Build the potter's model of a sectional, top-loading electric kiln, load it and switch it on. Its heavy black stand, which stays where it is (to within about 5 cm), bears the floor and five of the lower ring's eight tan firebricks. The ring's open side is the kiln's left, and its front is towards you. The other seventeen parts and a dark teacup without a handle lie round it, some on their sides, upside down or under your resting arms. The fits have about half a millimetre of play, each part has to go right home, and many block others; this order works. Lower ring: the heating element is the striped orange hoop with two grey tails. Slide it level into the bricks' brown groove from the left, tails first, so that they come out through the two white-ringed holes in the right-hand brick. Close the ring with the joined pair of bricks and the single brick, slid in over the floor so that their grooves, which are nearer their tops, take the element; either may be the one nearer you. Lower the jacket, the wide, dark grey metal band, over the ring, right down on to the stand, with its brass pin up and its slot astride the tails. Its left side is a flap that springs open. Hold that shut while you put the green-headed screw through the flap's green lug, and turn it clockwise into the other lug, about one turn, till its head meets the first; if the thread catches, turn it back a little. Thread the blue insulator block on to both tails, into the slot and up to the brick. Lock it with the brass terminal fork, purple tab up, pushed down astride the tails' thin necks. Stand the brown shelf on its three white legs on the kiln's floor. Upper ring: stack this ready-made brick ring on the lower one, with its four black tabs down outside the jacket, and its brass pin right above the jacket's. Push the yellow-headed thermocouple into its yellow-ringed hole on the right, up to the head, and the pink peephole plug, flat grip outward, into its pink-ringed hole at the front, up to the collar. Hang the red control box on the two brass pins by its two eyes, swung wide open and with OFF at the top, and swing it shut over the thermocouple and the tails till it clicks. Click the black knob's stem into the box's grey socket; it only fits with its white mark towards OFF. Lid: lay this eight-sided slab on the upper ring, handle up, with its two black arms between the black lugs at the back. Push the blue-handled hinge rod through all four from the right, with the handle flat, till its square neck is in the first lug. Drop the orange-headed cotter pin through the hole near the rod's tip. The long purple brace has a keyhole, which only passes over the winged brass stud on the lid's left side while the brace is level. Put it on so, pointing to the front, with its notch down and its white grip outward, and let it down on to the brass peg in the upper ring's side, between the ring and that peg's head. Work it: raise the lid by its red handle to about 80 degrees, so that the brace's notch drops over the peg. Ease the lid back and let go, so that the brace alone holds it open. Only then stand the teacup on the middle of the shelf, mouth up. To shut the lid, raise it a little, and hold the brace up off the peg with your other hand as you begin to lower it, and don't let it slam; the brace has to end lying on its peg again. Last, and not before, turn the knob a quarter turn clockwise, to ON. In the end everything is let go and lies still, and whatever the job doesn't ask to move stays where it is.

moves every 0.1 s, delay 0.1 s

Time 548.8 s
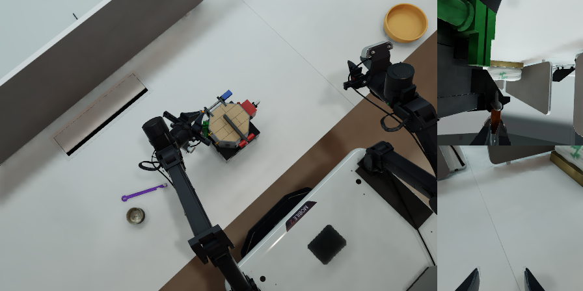C578 R596737365466547582593503537039 L486758334552547572419501558007

R511504505500506495500 L499506500
R512504505500506496500 L499506500
R512504505500507496500 L499507500
R511504505500506496500 L499507500
R512505506500506495500 L499506500
R512505506500506495500 L500506500
R511504505500506496500 L499506500
R511505505500506496500 L499504500
R511505505499506496500 L500502500
R512505506499506496500 L500502500499500500524
